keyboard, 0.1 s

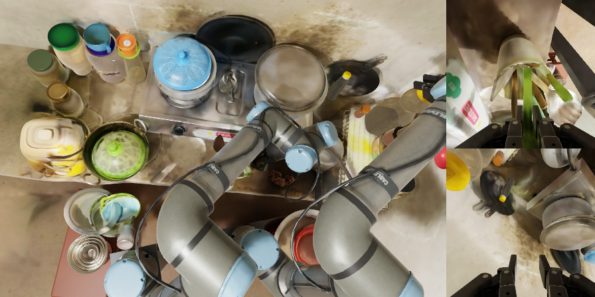R 622 702 406, -34 75 57, -83 5 -56, 33. L 194 1044 263, -63 77 -9, -5 -16 -99, 16. Camera 1203, 11 96 27, 99 -11 0

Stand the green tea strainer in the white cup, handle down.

R> x1 L> f3 x16
